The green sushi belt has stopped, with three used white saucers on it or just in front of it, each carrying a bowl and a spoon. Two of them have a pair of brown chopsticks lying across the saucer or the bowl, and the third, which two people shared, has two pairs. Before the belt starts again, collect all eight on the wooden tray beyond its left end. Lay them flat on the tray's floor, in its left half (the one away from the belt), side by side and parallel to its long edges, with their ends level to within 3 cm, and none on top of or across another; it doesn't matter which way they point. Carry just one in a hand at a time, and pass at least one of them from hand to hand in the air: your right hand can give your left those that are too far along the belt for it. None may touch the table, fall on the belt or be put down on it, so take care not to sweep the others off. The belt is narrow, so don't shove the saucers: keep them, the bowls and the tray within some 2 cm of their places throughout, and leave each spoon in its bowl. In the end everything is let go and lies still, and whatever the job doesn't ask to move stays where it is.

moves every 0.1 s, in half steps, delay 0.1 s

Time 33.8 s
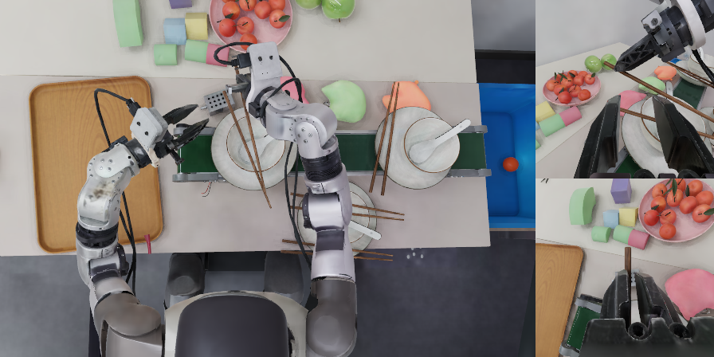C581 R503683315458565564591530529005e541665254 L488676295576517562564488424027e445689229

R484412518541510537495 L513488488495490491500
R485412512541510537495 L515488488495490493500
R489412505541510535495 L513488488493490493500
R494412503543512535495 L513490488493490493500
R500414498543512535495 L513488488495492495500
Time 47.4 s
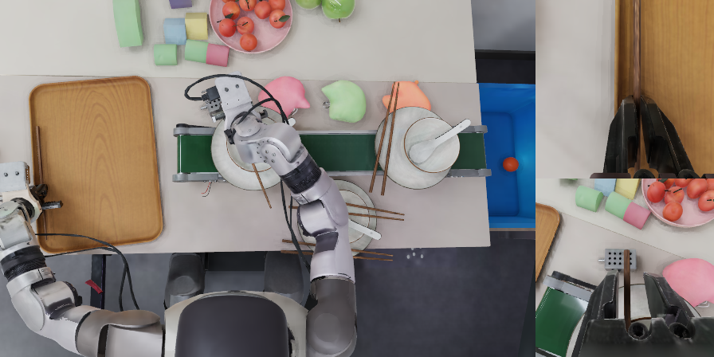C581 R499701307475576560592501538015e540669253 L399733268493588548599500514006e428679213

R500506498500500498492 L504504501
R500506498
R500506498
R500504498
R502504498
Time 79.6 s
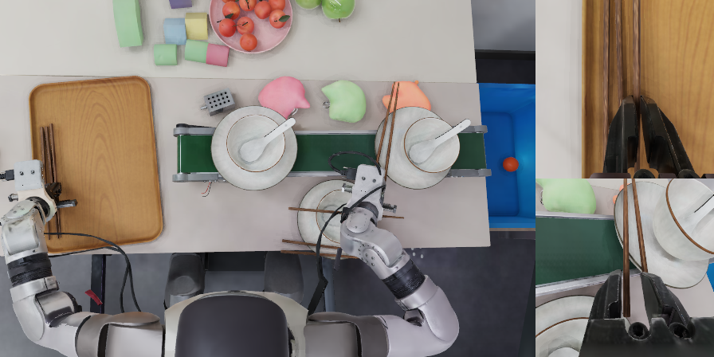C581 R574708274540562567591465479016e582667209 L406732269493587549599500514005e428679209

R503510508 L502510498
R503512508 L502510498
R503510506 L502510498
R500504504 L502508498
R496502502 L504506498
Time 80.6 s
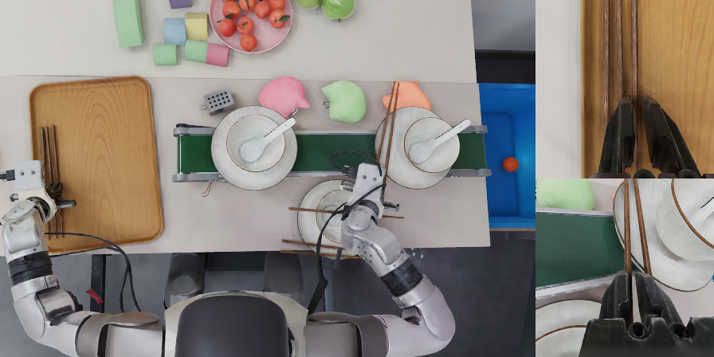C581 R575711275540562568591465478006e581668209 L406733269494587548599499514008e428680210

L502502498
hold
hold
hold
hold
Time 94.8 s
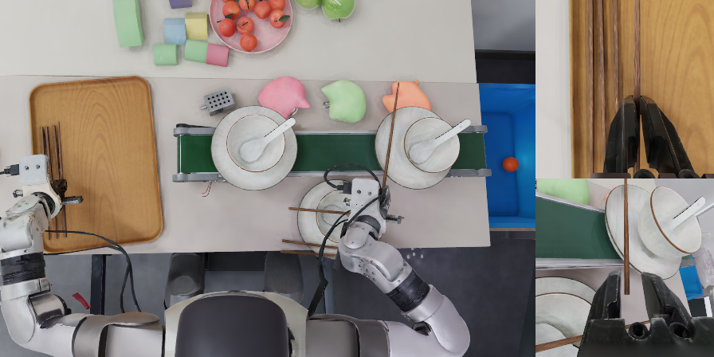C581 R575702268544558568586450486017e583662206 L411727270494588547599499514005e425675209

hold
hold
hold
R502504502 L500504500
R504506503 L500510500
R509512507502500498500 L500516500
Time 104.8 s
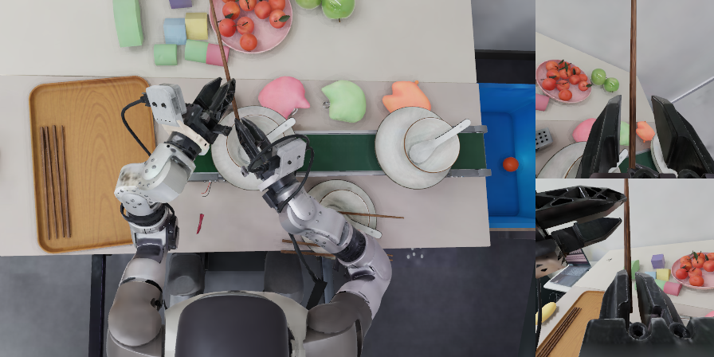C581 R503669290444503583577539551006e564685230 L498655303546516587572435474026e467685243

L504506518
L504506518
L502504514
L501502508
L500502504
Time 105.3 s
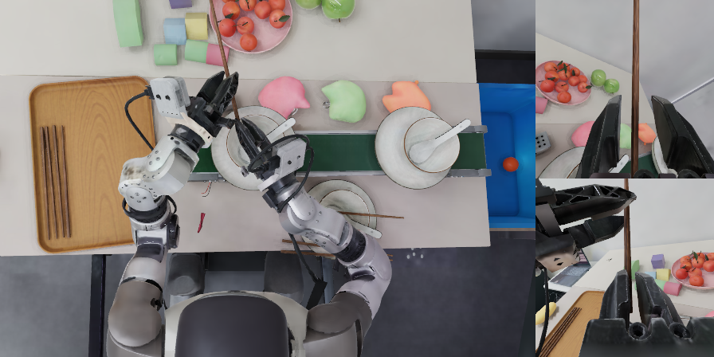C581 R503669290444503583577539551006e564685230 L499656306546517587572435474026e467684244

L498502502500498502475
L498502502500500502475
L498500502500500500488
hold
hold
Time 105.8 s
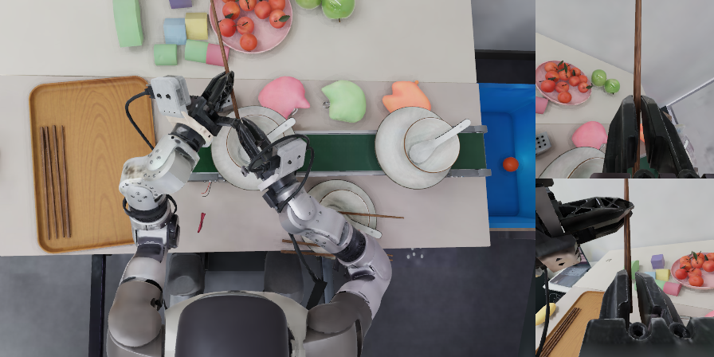C581 R503669290444503583577539551006e564685230 L499656306546517587572436474005e467684244

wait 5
R500500500500500500514
R500500500498500500513
R500500500498500500509
hold
hold
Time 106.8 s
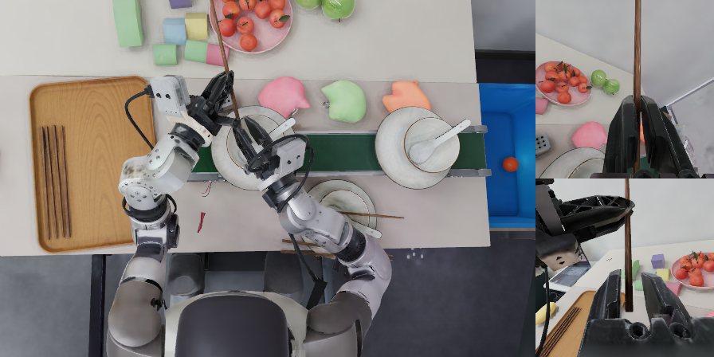C581 R503669290444503583577538551017e564685230 L499656306546517587572436474005e467684244

hold
R505500495 L489504505
R509500489 L477506511
R512500484 L459524509497498506496
R516498482 L446542507493500509496
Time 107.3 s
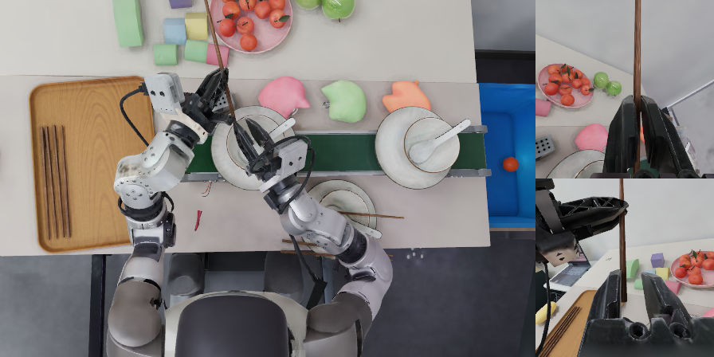C581 R504669289444504583577539550017e565685228 L495657308544517588573437475005e464684244

R510498487 L464534500493502507496
R513498488 L467538496493502507496
R515500490 L463550491491502509496
R521502487 L448562490488500514496
R513498490 L469538492493500507496
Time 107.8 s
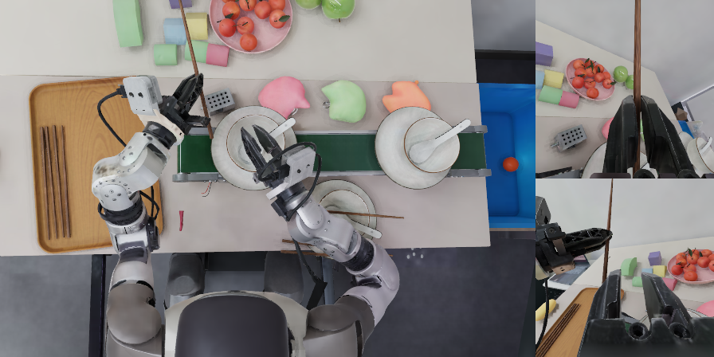C581 R507670287445504583578539550017e568684225 L484667308541527587579442480005e457686240

R515500492498500500500 L467538490493500507496
R519502494 L458548485489500509496
R527506491496498500500 L445560483488500514496
R517502494 L464540488491500509496
R522502495498498502500 L462540487491500509496
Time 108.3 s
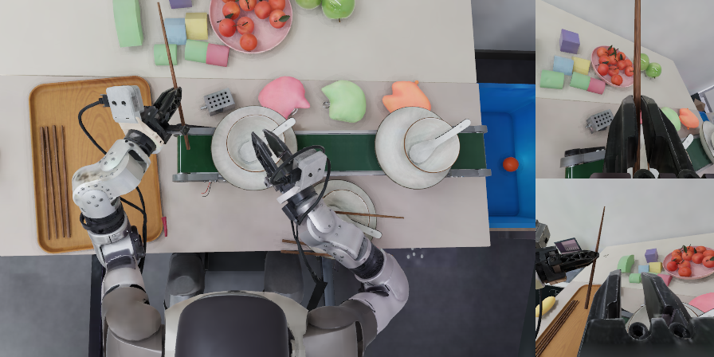C581 R512671285444506583578540549017e571683221 L475677305539536585583447484005e450688235

R526504495496498502500 L452546484489498511496
R536508496 L437558480486496514496
R524502497 L458540485489498509496
R526504499496500500500 L456538483489498509496
R532508500494500501500 L449544478487496512496
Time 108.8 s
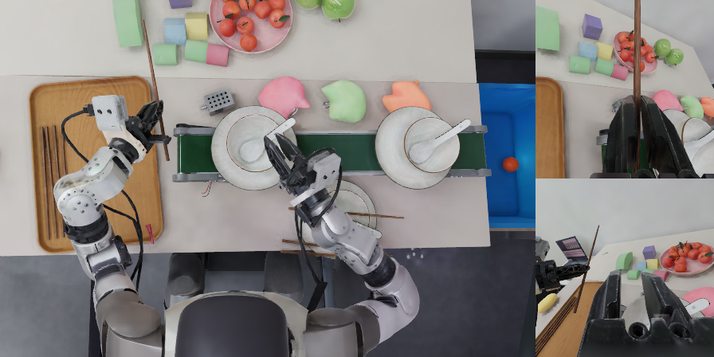C581 R517671284443507582576541550017e574680216 L466686302535545582587453488005e444688230

R540512499492500501500 L434554472484494516496
R528506501 L455536479489496511496
R530504498 L453534478489496511496
R534506496496502500500 L446540472487496512496
R542510497494502499500 L431550466484494516496e459484459
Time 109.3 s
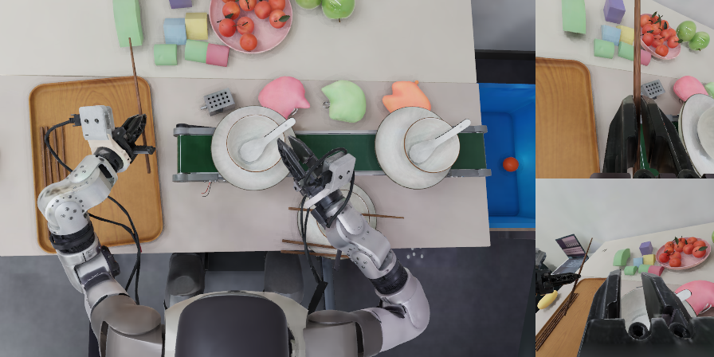C581 R523674284443510581576544548017e577678212 L457694297529555578592460494005e440687226

R528502499 L453534476487496510496e468484470
R530504498496500500500 L455532475487496510496
R534506496494500501500 L452536470485496510496
R542510495492500501500 L435544460482494514496
R530506496 L452530472487496512496
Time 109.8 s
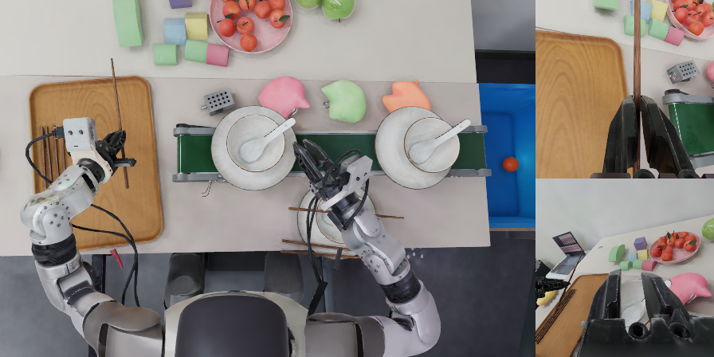C581 R530675282443513581576546546017e579674206 L444704290521568571595470501005e433684219

R530506494 L450528470487496512496
R533506492496500499500 L443532463486494514496
R541508491494502499500 L428542455480492519496
R530504496 L450526468487494512496
R530504496496502500500 L447524466487494512496
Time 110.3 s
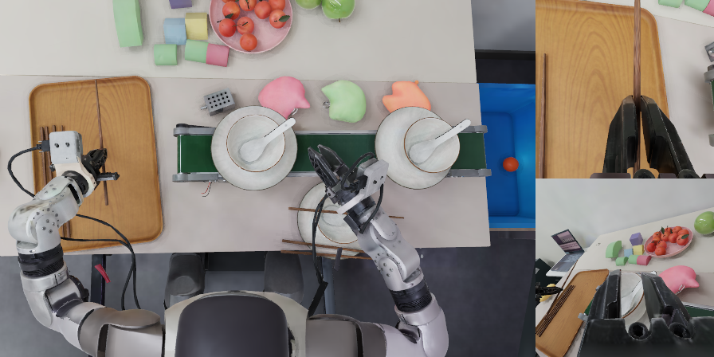C581 R536676281443515580576548545017e580671202 L435711284513576564598479505005e430681214

R531506492494500499500 L441528459486494514496
R539508489492500499500 L428534453482492518496
R528502495 L448522468488494514496
R526502495e497502490 L452522468489494511496
R524504495496500499500e497504490 L451526466487494512496
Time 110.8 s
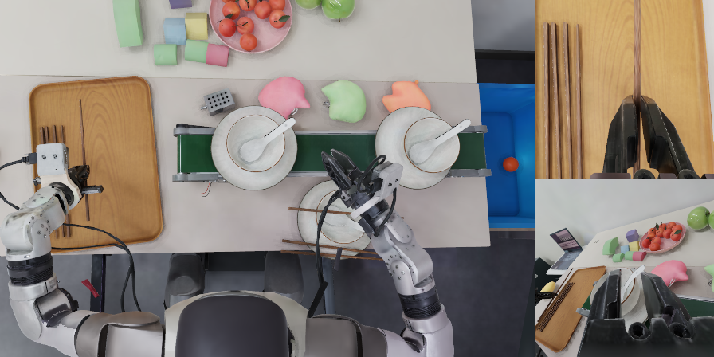C581 R541677279442517580575550544017e581669199 L426717276505583555599488509005e427678210

R526506495 L447528464488492514496
R524508495496502497500 L454522469489494511496
R520506496 L461516477493494509496
R518506496 L468514482495496509496
R518504496496502499500 L474516485495496507496
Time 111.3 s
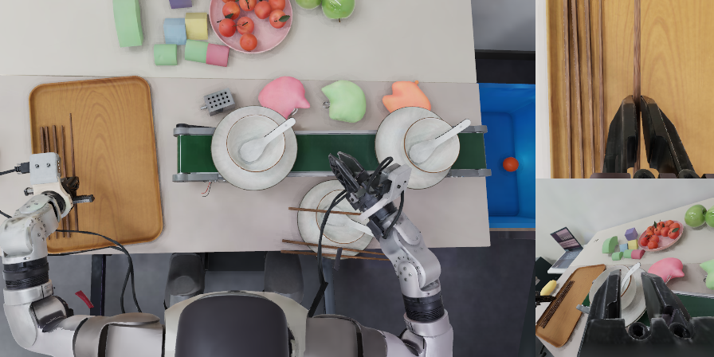C581 R545677278442518579575550543017e580669197 L419722271499587549599495512005e426676208

R518504496 L476516485497496506496
R516504496e498506496 L476514487497496506496
R512504497e496508499 L478510489499496506496
R514504498 L480514486497496504496
R516506498496502497500 L480514486497496504496
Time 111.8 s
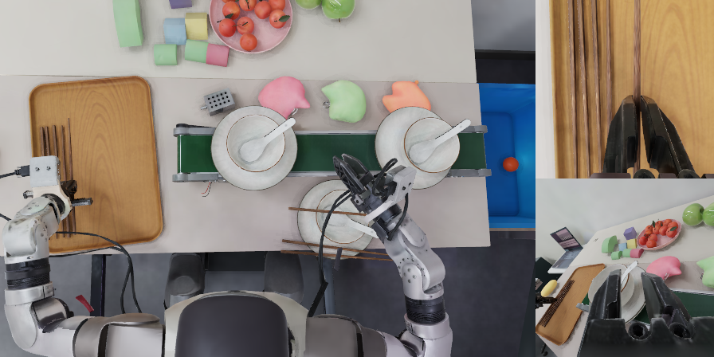C581 R547678277442519579575551543017e580670197 L417726269496588547599498512005e426676207

R514506498 L482512486496496502496
R510506497 L485506490
R506504499 L487502492
R506504499 L487500492
R506502499 L487498494
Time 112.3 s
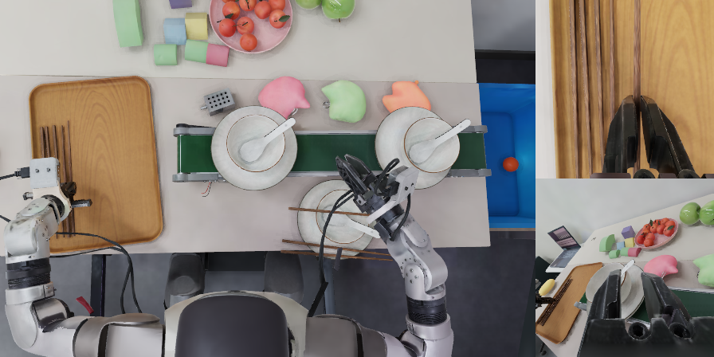C581 R548678277443520579575551542017e580670196 L416727269496589546599498512005e426676207

R506502499 L487498494
R504502500 L489498495
L492498497
L494498499
hold
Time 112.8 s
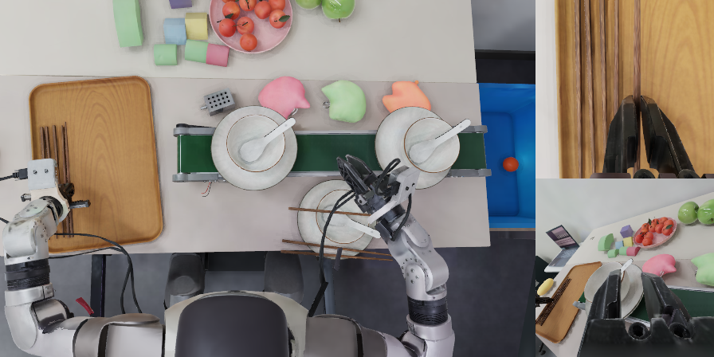C581 R548678277443521579576551541017e580669196 L415727268495589546599499514005e426676207

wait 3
L500506498
L500512500
L500520500
L504524500
L506522501
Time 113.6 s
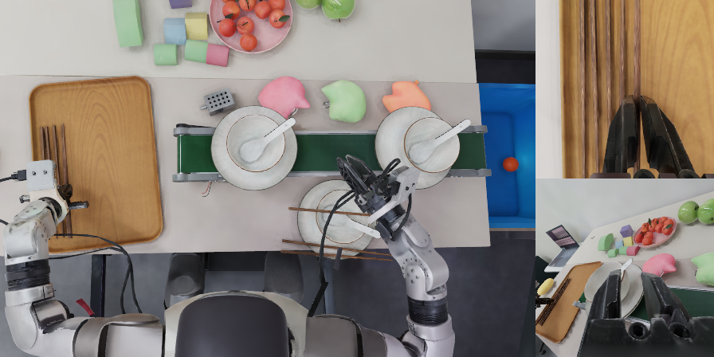C581 R548678277443521579576551541017e580669196 L413729267493589546599500514005e426677207

L504520503
L502518504
L502516504
L502512504
L502510504
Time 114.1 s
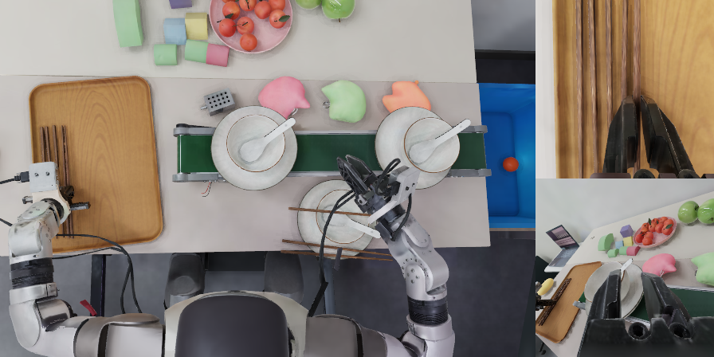C581 R548678277443521579576551541017e580669196 L413733267493589546599500514005e427678207

L504506503
L506504503
L506502503502502500514
L506502503502502500505
L508504503
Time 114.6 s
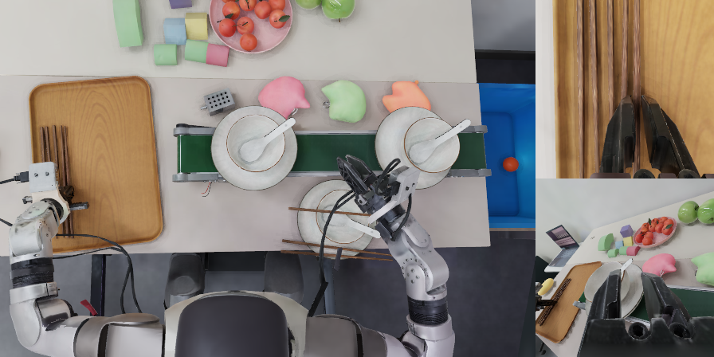C581 R548678277443521579576551541017e580669196 L413733267493588546599500514012e427678207

L506504499
L504502500
hold
hold
hold
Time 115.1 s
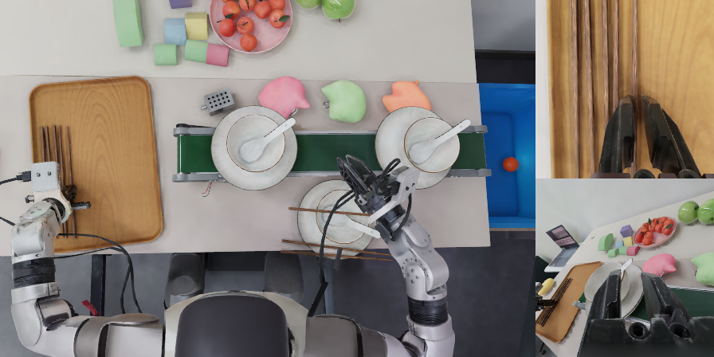C581 R548678277443521579576551541017e581668196 L413733267494588546599500513009e427678207

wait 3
R503504492499492494505 L500488500
R506506483498486486505 L500474500
R511512476497480474500 L506458503501500496500
R513512472496476468500 L511446509507502493500
R515512472496472464500 L526442513513504488522
R515512474496472464500 L534440518516506484522
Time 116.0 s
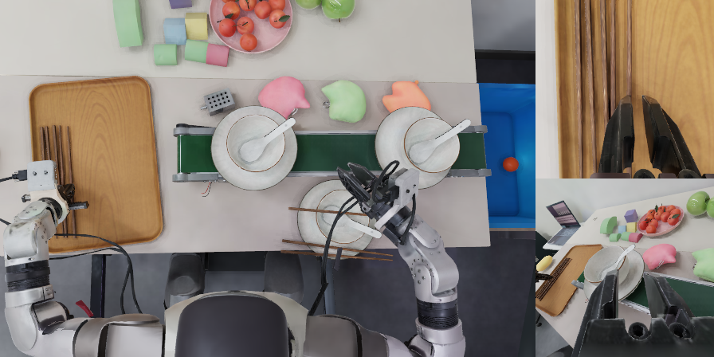C581 R550680272435533568576539552021e582663196 L415726268497587548599497512018e426676205

R515512476496472464500 L545438523522508481512
R515512478496472466500 L549438524524510479500
R516514482494472467500 L553438524528512478500
R516516486494472467500 L555438523527512476500
R515518490494472467500 L555438521527512476500
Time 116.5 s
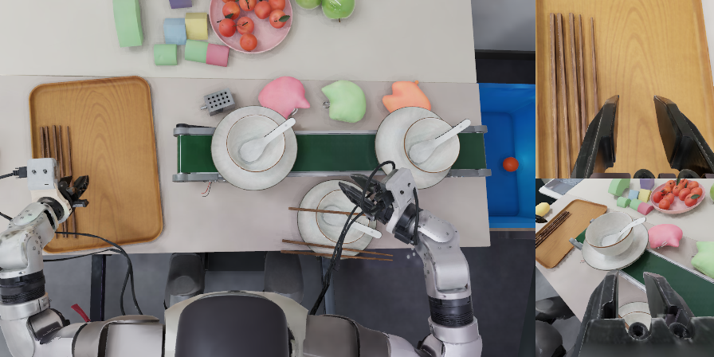C581 R551682267431553550568523569021e583655199 L425714272513578561598481503030e426676202

R515520490496470468500 L555434519527512476500
R515526492494470468500 L554436515527512476500
R515528494496468470500 L554434513527510476500
R517534494496468470500 L554434509527510476500
R521540491497468472500 L553432507525512477500
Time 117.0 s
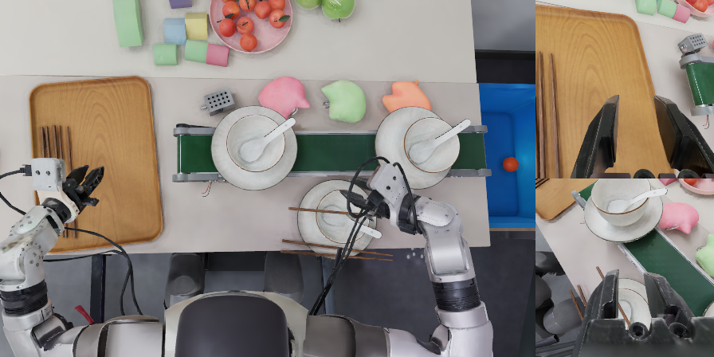C581 R553687265435570530552512584021e584648205 L437702275530561573594466490030e427678200

R525544487499466474500 L551432506525512477500
R526548485499464474500 L553432504525512477500
R532554478501464476500 L553432502527512476500
R533554474501464478500e501510510 L548434500526512479500
R528542478500476486500e504522501 L532452500518508486500
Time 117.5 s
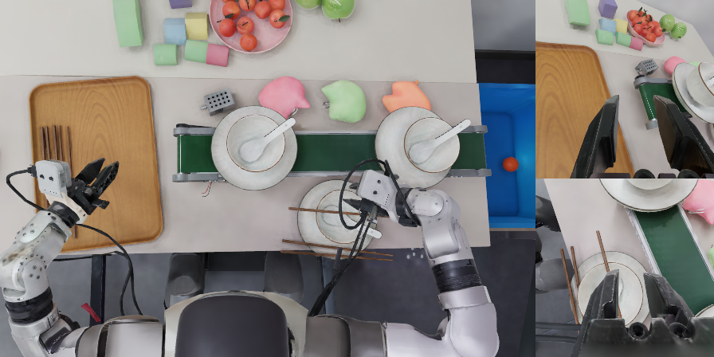C581 R557696261443581513528504596021e583644210 L447689276544541580586455476030e429681198

R526540479498480486500 L530458498516508486500
R527542474496482486500 L528462499514508486500
R524538481501482488500 L526464499514508486500
R520530485501484490500 L522468497511506489500
R517526490501488492500 L518474498509506491500
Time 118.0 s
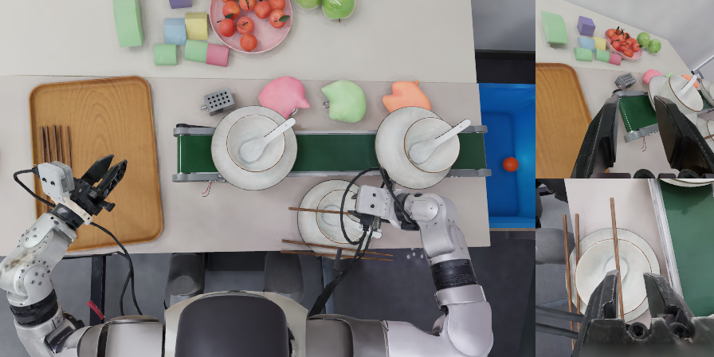C581 R561703257448585505513502599021e583648210 L452682275550530581581451468030e430682198

R511522493499492494500 L516478498507504493500
R509520493499496494500 L514480498507504493500
R509520495500496496500 L514482498507504493500
R507520495501496496500 L512482499507504493500e509512509
R508520497501496496500 L512482499507504493500e509512509
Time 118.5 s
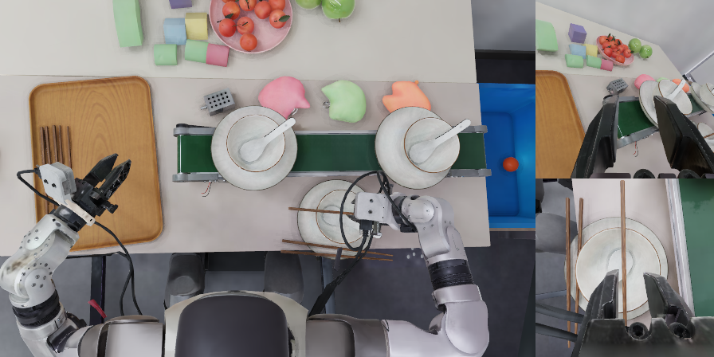C581 R562707256449586503508502600021e584651209 L454679275552524582579450464030e431683199

R508514497 L510488499503504496500
R506508499 L506494497
R504504501 L506496497
R502502502 L504496498
R504502501 L504498500
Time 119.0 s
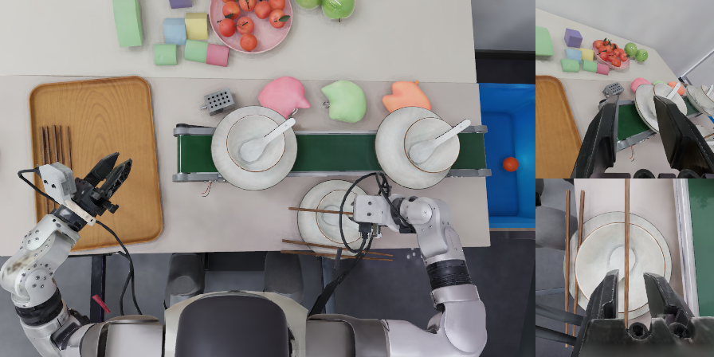C581 R562709255450587502506502600021e584652209 L455677275553522581578450462030e432685199

R504502501 L504498500
R502502502 L504498500
hold
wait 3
R500506500
R498510500
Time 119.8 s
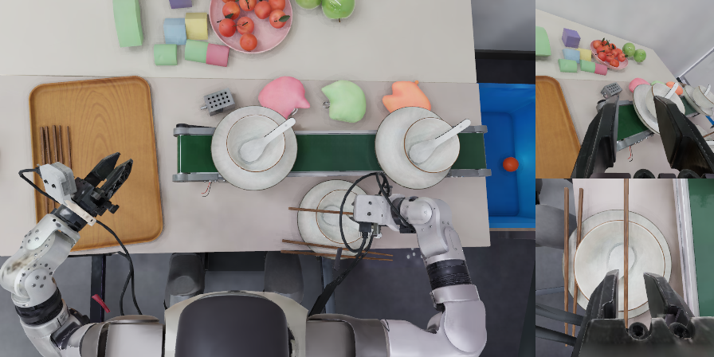C581 R562709255450587502507501600021e584652209 L455677275554522581577449462030e432685200

R498516500502500498500
R498520500
R496526500
R494526499
R498520496
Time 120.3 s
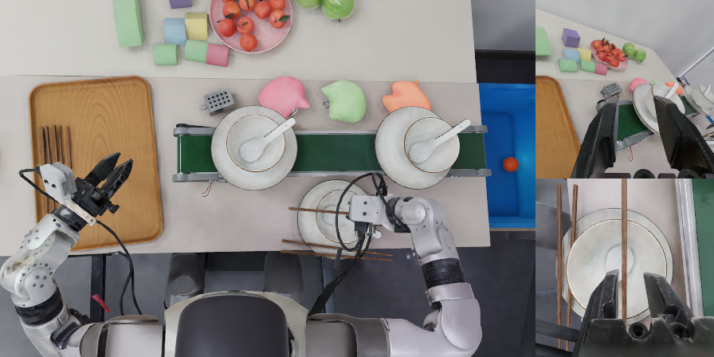C581 R561713256451587503507500600021e584656210 L455677275554522581577449462030e432685200

R498516498
R498516500
R498518498
R500514498
R498512498
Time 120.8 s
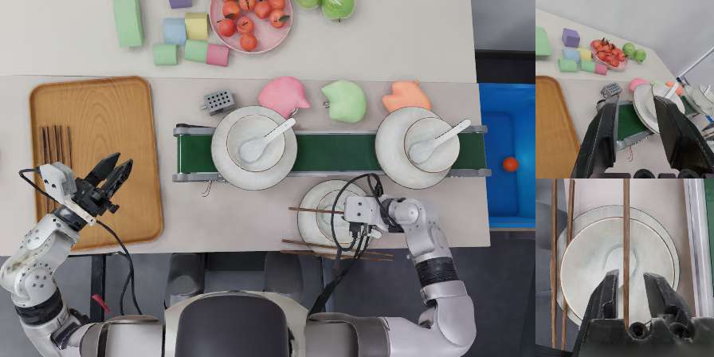C581 R560717255451587503507500600021e584658210 L455677275554522581577449462030e432685200

R498514500
R498512498
R500506500
hold
R500500500500500500478
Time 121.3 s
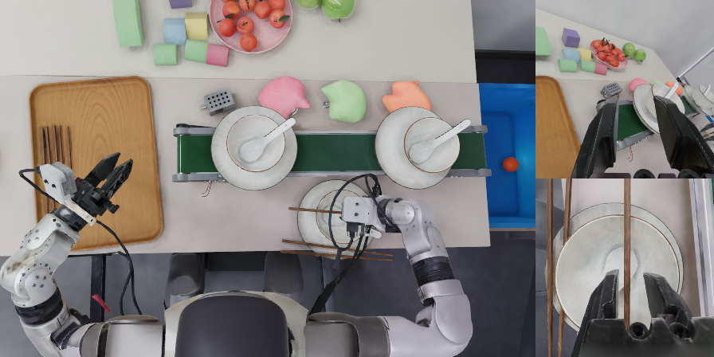C581 R560719256451587503507500600021e583660210 L456677275554522581577449462030e432685200

R500500498500500500478
R500500498500500500492
hold
hold
hold
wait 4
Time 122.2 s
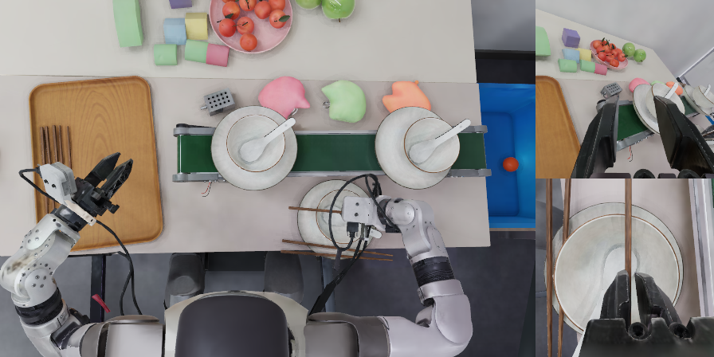C581 R560719256451587503507500600005e583659210 L455677275554522581577449462030e432685200

R500480500 L508500503500498498500
R498460500 L519500508501498496500
R475440509501506512496 L530498510501500494500
R454434518504512520496 L532500512501500494500
R435442526503522528496 L536500514501498492500
R423452532504526532496 L540500515501498492500
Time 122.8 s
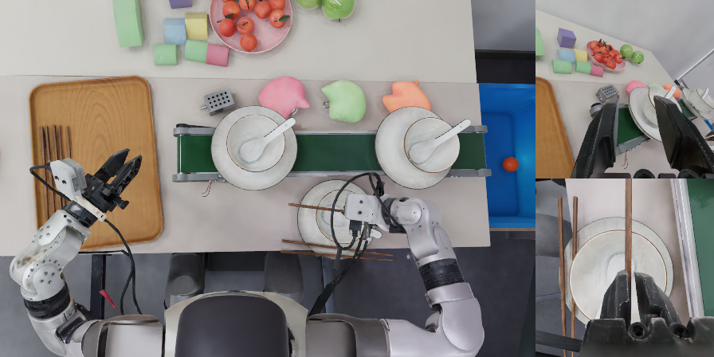C581 R557709257448585506514501599005e584654209 L461677278554520582576447463030e434687202

R440470524503520526496 L530498510
R440472524501520526496 L533498510501500494500
R433468528502526530496 L540498513501498492500
R444474521501520524496 L533498510501498494500
R442474517501522524496 L535498510499498494500
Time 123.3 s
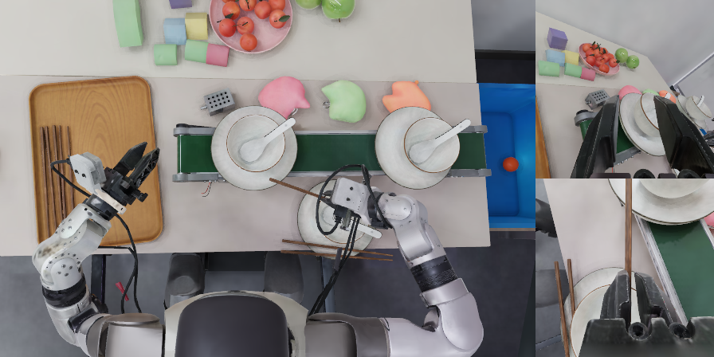C581 R544703262435574518531505595005e584655210 L468677281554517583574444463030e437691206

R433468526503526528496 L542494513499498492500
R446474519501518524496 L535494510501500494500
R446474519499520524496 L537494507499500494500
R438472524499526528496 L544494511499498494500
R423468526498530534496 L554488513501498490500e540522533
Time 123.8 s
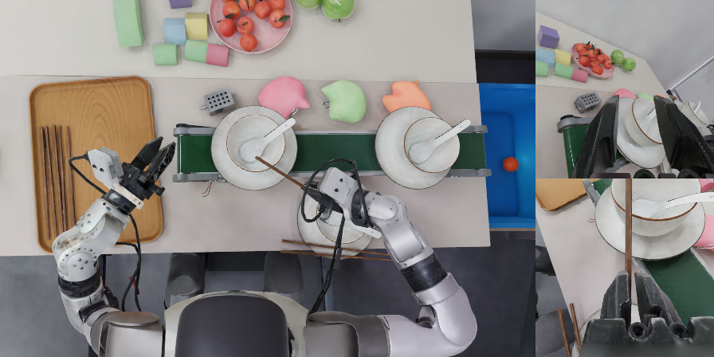C581 R534699267429564530546509589005e583658212 L474676283553515584573441465030e441693210

R423468526496530535496 L556488511499500490500
R426470523496530533496 L552488512499498492500
R428470523494530533496 L552488512497498494500
R428470523494530533496 L552488510497498494500
R428468523492530533496 L549486508497498494500
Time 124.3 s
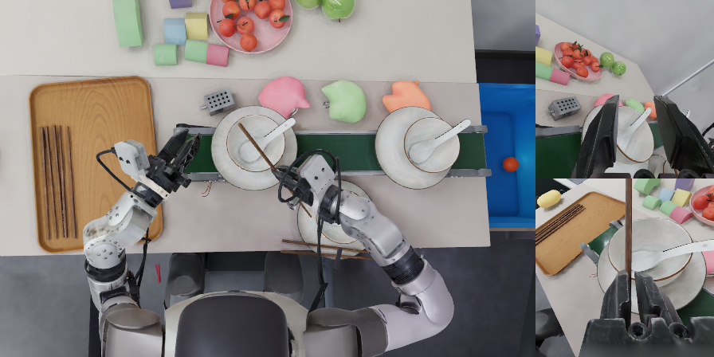C581 R518692275426545550564524573005e579670217 L486673286552512584568435467030e449697217

R436470518492528529496 L543488505
R443472515493524525496 L535488504500498496500
R453474510495518521496e465542525 L527490503
R459474509496514519496 L526490501501500496500
R467476506498512514496 L524490501
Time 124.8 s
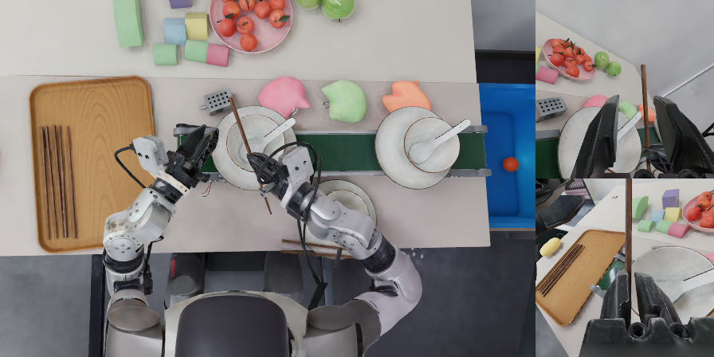C581 R507688279431536563572540557005e573679223 L492671288551512585567432470030e454697221

R472478505499510512496 L522490501502500498500
R474480501499506512496 L518490500
R480482498501500510496 L517494504
R483484496503498508496 L517494508
R485488494503496506496 L518496512
